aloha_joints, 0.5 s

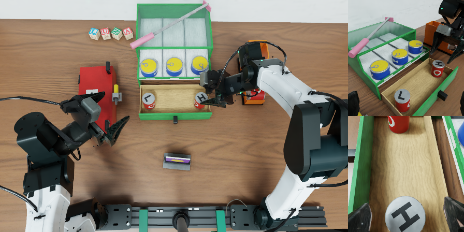R joints 8 116 79 -41 -49 -82, 385 -76 98, 3 75 -66, 100 3 8, 67. L joints 15 50 25 2 58 20, 280 183 236, 70 -68 -21, -70 -72 0, 94. Camera 72 39 785, 32 -2 -95, 0 -100 3
[0.254, 0.871, 0.441, 0.034, 1.015, 0.358, 1.00, 0.137, 2.030, 1.373, -0.721, -0.856, -1.436, 0.71]

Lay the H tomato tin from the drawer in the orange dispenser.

[0.254, 0.871, 0.440, 0.035, 1.015, 0.358, 1.00, 0.139, 2.158, 1.374, -0.663, -0.851, -1.435, 0.71]
